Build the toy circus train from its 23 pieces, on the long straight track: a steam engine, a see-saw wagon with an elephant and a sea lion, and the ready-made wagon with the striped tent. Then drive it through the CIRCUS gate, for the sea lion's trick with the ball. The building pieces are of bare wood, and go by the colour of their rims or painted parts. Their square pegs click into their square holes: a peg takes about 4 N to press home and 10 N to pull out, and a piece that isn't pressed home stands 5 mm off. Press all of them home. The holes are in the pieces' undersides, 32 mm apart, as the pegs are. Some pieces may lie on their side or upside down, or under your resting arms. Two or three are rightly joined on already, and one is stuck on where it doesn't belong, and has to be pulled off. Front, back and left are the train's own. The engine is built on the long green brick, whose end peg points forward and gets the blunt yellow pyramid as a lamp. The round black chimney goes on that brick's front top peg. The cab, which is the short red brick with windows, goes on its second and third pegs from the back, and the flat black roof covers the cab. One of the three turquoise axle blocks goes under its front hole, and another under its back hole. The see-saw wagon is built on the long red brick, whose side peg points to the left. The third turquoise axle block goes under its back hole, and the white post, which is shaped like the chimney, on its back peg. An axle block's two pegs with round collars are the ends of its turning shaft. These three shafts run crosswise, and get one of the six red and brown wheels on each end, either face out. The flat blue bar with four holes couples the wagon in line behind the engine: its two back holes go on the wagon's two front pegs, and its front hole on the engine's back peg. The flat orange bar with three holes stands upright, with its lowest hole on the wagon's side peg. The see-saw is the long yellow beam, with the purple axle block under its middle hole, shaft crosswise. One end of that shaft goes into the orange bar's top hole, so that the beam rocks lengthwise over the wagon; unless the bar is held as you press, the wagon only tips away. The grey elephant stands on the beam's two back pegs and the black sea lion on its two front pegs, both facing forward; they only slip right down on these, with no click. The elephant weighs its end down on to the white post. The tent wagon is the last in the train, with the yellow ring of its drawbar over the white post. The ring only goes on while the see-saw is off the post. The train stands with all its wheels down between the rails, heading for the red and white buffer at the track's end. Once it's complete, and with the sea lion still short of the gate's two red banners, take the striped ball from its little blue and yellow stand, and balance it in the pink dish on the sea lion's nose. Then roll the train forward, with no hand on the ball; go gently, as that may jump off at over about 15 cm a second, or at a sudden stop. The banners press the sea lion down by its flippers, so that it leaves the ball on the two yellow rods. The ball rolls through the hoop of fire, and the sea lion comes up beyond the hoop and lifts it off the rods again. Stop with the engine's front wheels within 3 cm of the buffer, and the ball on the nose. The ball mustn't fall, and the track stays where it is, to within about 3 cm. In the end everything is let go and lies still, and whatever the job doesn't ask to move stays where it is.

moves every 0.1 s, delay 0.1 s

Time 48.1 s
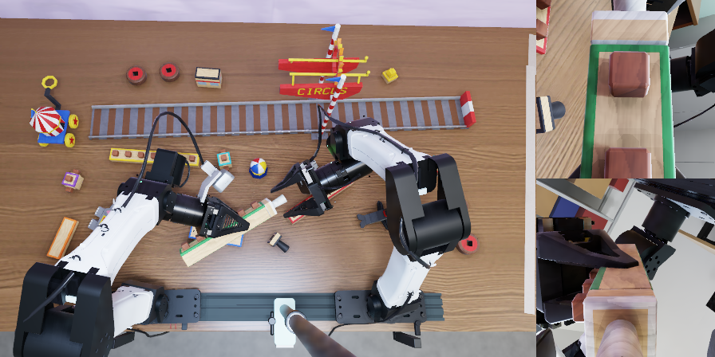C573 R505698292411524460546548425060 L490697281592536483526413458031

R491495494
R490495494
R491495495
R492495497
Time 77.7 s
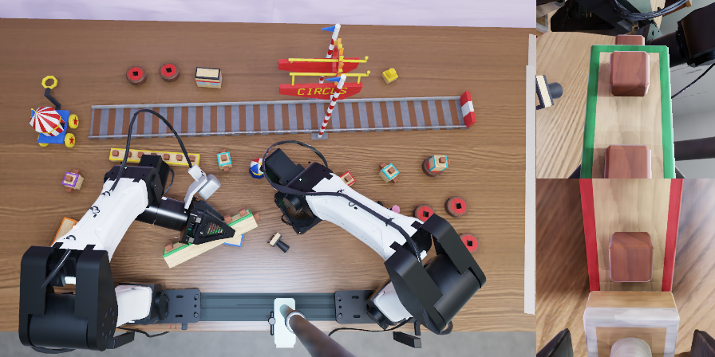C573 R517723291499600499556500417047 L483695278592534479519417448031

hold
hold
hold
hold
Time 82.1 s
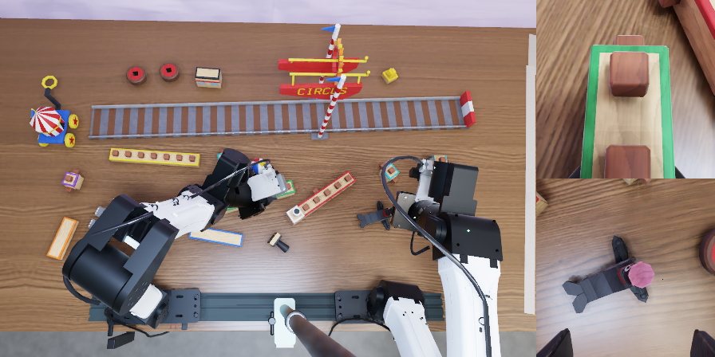C573 R572694290508593536598500481047 L505727306568571520528501404031

R499498506505498500500
R499498505504499500500
R500499503
hold
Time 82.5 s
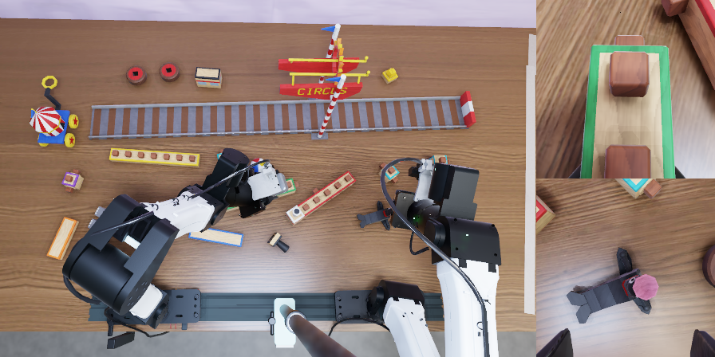C573 R572693292507591541598500483047 L506727306568570522528503404031

hold
hold
L500504498
L499507497
L499507498
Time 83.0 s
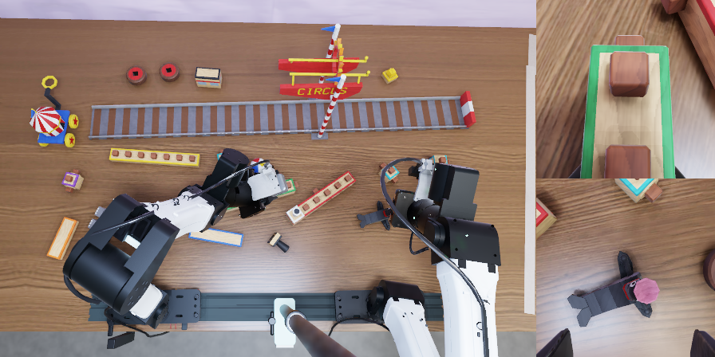C573 R572693292507591542598501483047 L505727306568570521528502404031

L500506498
L501504500
L502502501
L501502501
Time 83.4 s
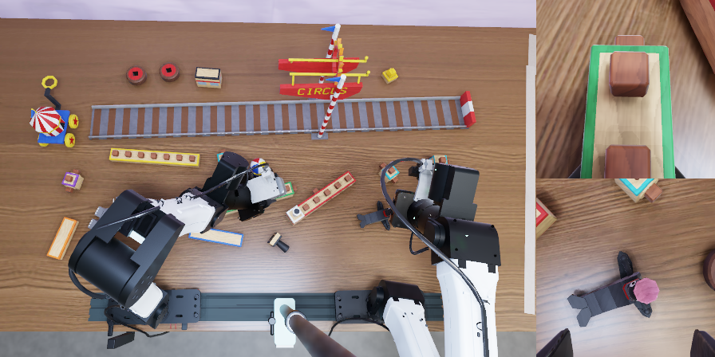C573 R572693292507591542598501483047 L505730305568571521528501404031

L501503500
L500503499500500500514
L500502499499500501508
L499502498499500501507
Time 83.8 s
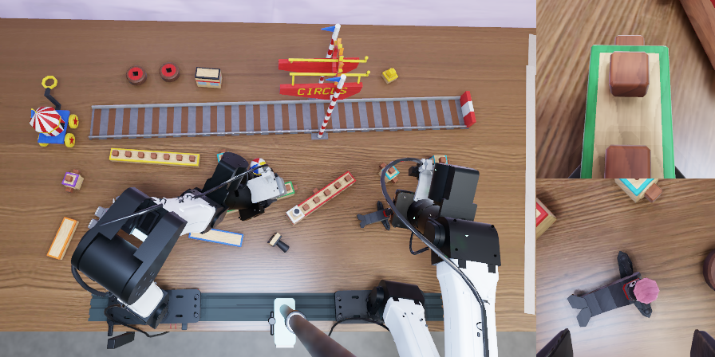C573 R572693292507591542598501483047 L505730305569569521527502404036

L499502499
L498502499
L499502499
L499502499
L499502499
L499502499
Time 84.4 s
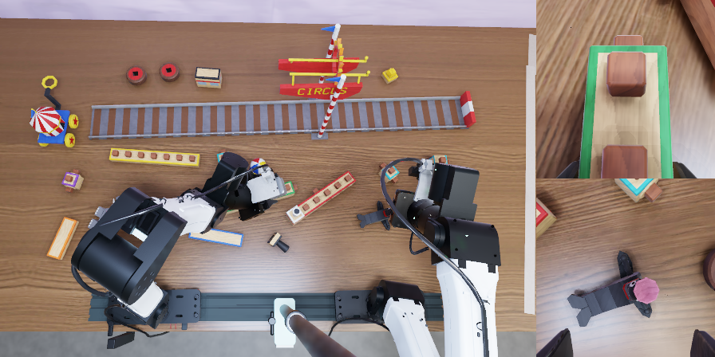C573 R572693292507591542598501483047 L505731305569570521527502404039

hold
hold
hold
hold
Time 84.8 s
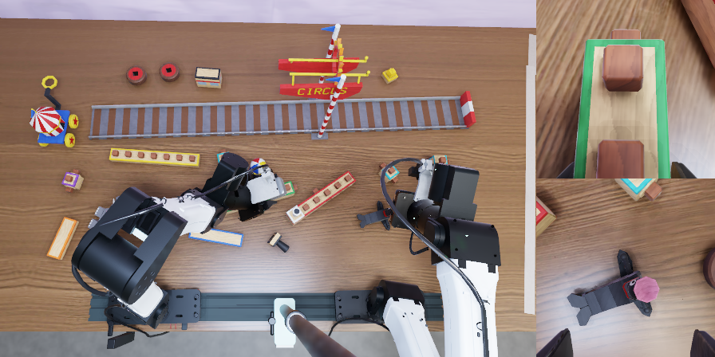C573 R572693292507591541598501483047 L505731305568570521527502404039

hold
L497490500
L495480499
L492462498
L490446499
L490446498503507502500
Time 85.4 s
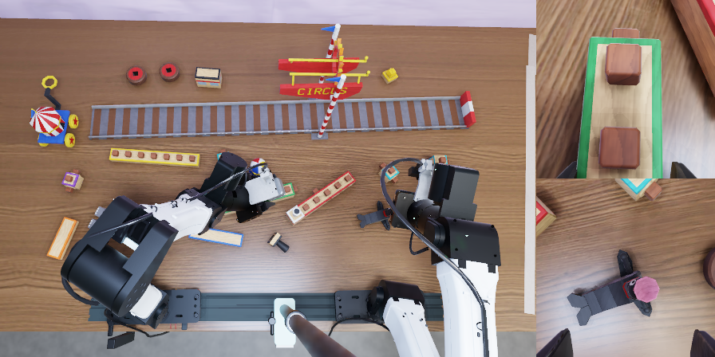C573 R572693292507591541598501483047 L503726304567571520528500404039

L490454494502515506500
L492475481500521511506
L493489468498525514506
L494497461498526514511
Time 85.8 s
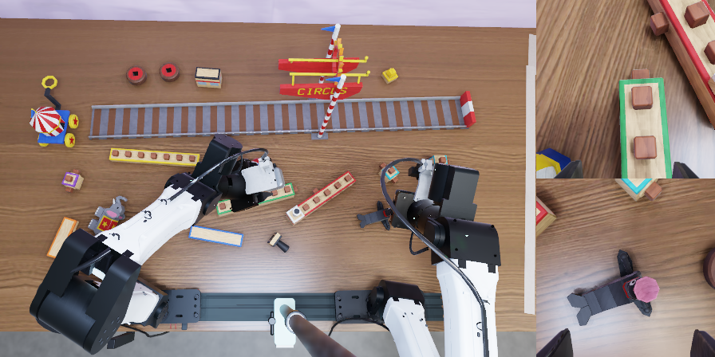C573 R572693292507591541598501483047 L501713305565574517518506402043

L497496461500527513508
L499495465502527512511
L499496469503527513508
L498497471503527513500
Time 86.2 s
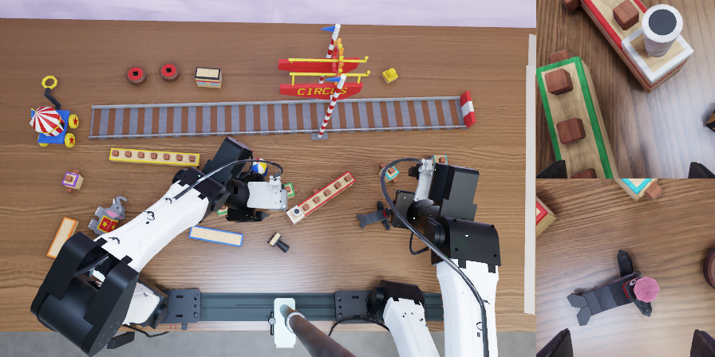C573 R572693292507591541598501483047 L501713295556583500492505400056

L497500472502526514500
L496505471501526514500
L496507471501525515500
L495504479501518511500
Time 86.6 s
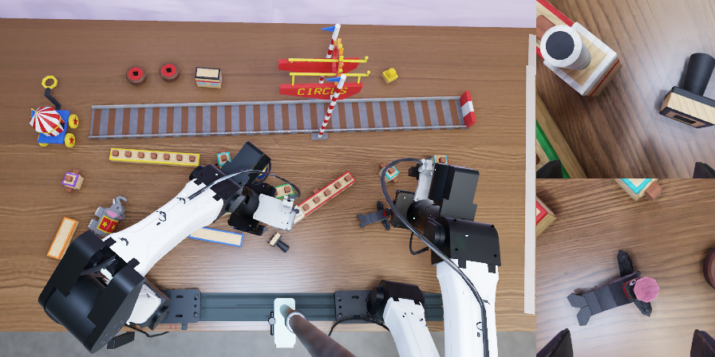C573 R572693292507591541598501483047 L502714287544589489466505406059

L496505483501516509500
L496506487501515508500
L498506490501513507500
L500506491501512506500
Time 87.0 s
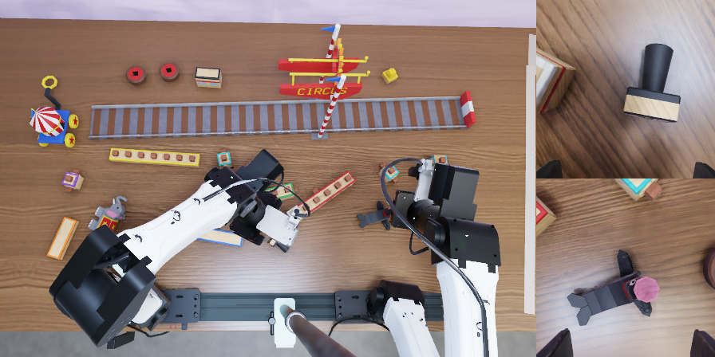C573 R572693292507591541598501483047 L502716282534593484451502413059

L499505494501510505500
L500505496501509505500
L500503497501507504500
L500503497500505503500
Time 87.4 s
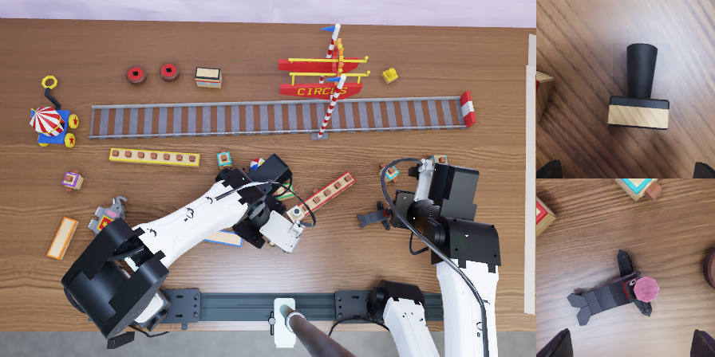C573 R572693292507591541598501483047 L502719281528594482444501417059

L500504496500504502500
L501504496500504501500
L501503497500503501500
L501501497
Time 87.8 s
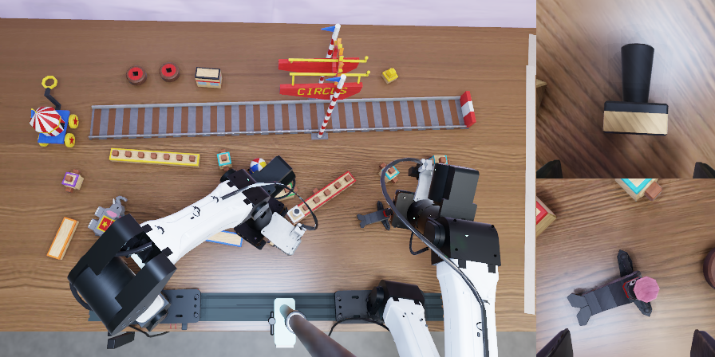C573 R572693292507591541598501483047 L503721280525595481442500419059

L500500497
L500499497
L499499497
L499499497
L499499497
L499499498
L499499498
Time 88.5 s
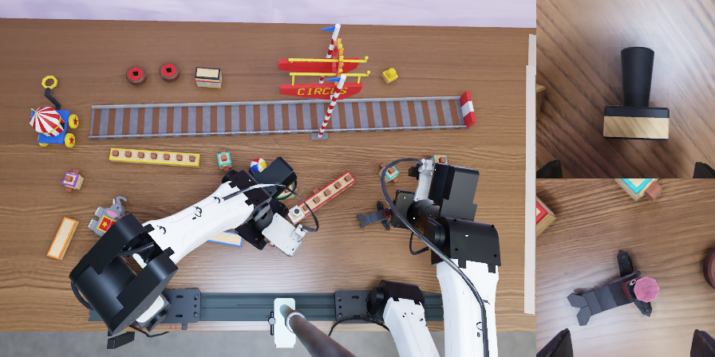C573 R572693292507591541598501483047 L503721280525595481440500420059

hold
hold
hold
hold
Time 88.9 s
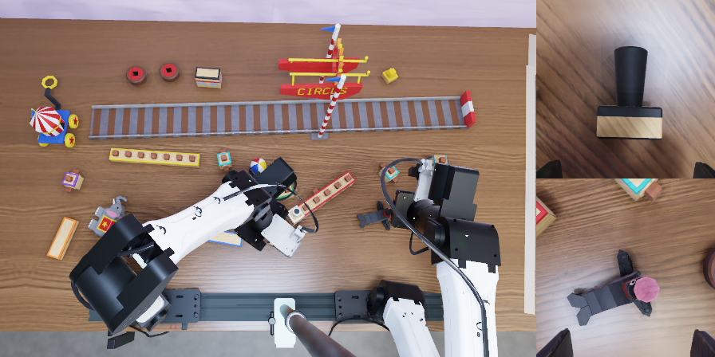C573 R572693292507591541598501483047 L502721280524595481440499420059

hold
L502504500
L503509499
L504515498500501499500
L503518497
L502519496
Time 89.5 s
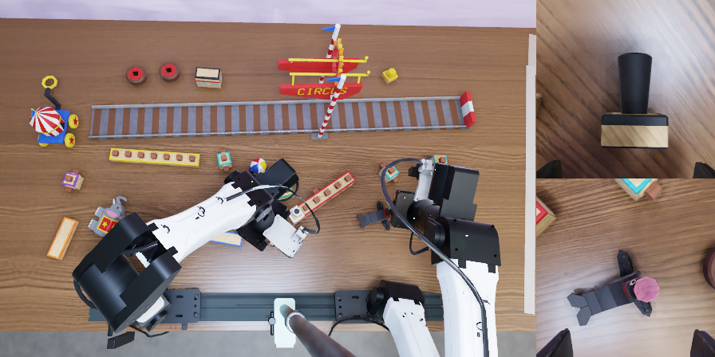C573 R572693292507591541598501483047 L504722280525595481439500421059

L501517496
L502515497
L501514497
L500512496
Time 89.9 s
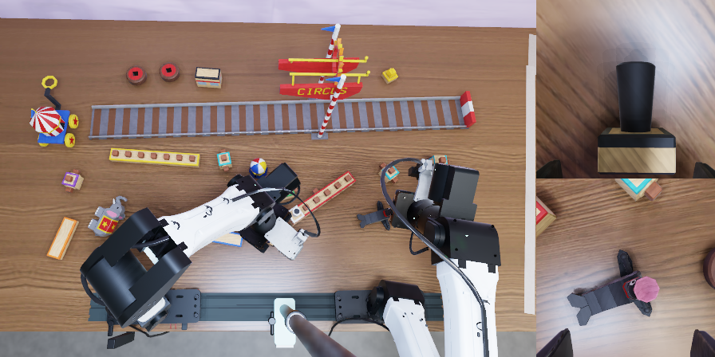C573 R572693292507591541598501483047 L505726279525595481438500421059

L499513496
L499513496
L499511496
L498509496
